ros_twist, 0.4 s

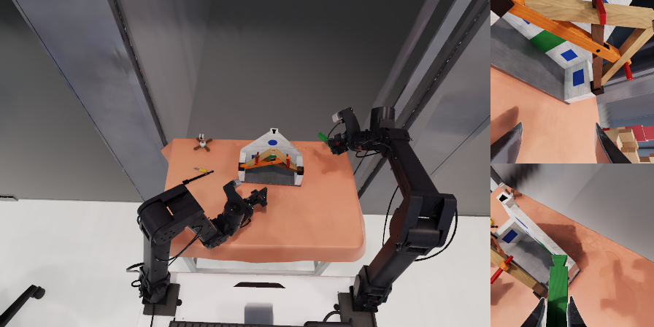R 440 -227 235, 50 56 -66, 60 -78 -20, 15. L 312 0 101, 80 -52 -30, -5 -56 83, 59. Camera -172 36 991, 57 2 -82, 3 -100 0

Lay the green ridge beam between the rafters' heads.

right_twist: {linear: {x: 0.008, y: 0.128, z: 0.000}, angular: {x: 0.09, y: 0.08, z: -0.46}}
right_gripper: {position: 0.000}
left_twist: {linear: {x: 0.000, y: 0.000, z: 0.000}, angular: {x: 0.00, y: 0.00, z: 0.00}}
left_gripper: {position: 0.059}
